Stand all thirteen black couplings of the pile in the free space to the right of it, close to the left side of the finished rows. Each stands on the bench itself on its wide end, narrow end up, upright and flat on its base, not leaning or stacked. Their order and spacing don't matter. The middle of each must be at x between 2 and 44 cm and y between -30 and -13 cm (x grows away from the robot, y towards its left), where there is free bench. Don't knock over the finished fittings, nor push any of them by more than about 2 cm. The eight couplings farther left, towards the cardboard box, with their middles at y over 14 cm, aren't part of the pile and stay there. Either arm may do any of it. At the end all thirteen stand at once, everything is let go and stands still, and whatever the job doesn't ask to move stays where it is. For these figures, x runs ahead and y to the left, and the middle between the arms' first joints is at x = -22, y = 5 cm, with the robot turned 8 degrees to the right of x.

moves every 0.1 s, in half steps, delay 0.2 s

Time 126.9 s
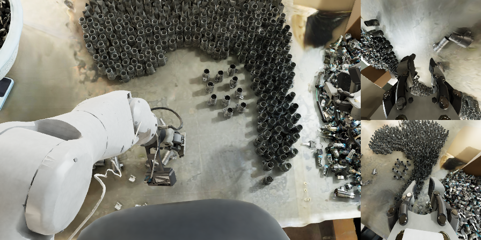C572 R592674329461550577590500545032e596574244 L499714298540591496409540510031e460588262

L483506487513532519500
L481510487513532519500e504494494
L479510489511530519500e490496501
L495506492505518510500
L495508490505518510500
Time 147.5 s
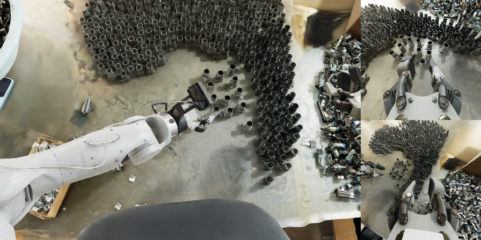C572 R592674329461550577590500545032e596574244 L527712327577543547549506413031e416650262

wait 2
L484500499492492501510
L474500498484486505510
L472496498478480505506
L472492500474476504500
L472494498474476506500
L474494498474474506500
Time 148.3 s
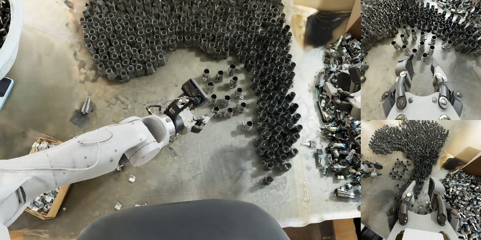C572 R592674329461550577590500545032e596574244 L521714326569552549560497420040e413649261

L474494496474474506500
L474494496474476506500
L474492498474476506500
L474492500474474504500
L474494500474474504500e504504500
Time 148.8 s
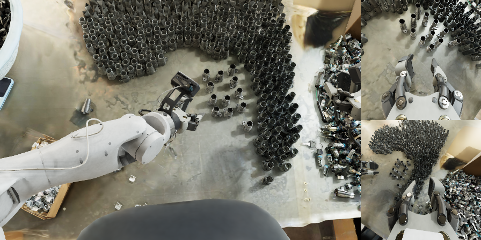C572 R592674329461550577590500545032e596574244 L513714326553570548577483439040e411647261

L476496498474476506500e508504503
L476498496472474506500
L476498498472474506500
L476496500474474506500
L476498500474474506500
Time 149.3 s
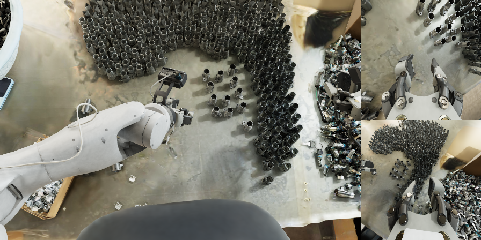C572 R592674329461550577590500545032e596574244 L505714324537584539591476465040e413646262

L476500500474476506500
L474500502474474506500
L474502502474474506500
L474502500474474506500
L474504500474474506500
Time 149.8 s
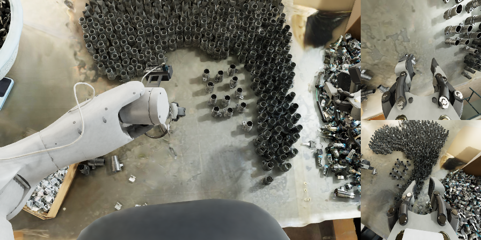C572 R592674329461550577590500545032e596574244 L498715324524594523597477494040e417644265

L476506502474474506500
L478510503474474506500
L480510501476476506500
L486508501484484505500
L483506507487486509500
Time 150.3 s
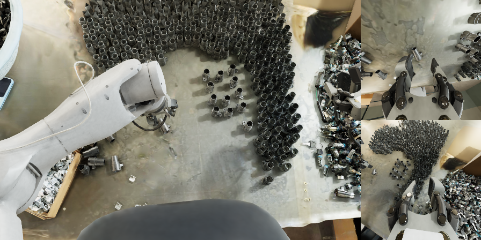C572 R592674329461550577590500545032e596574244 L492718322516599503596483522040e424640268

L488508501485486507500
L488506505485486507500
L492504503490490505500
L494506502490488505500
L494508500486486505500
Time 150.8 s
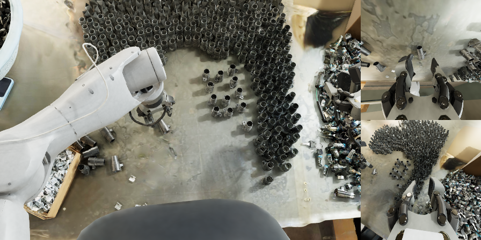C572 R592674329461550577590500545032e596574244 L489719322513599490593492537040e431634271

L492508503490488505500
L496504504494492504500
L496502502494494504500
L498502502
hold
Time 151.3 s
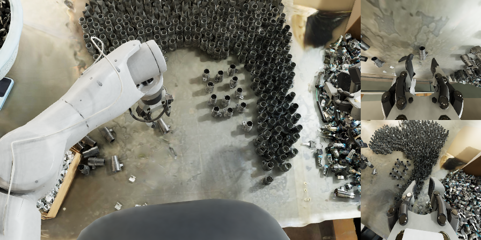C572 R592674329461550577590500545032e596574244 L488721322511598482589498546040e438632272

hold
hold
L502520496490496495500
L504536494483492491500
L498548498488494495500
L498546500
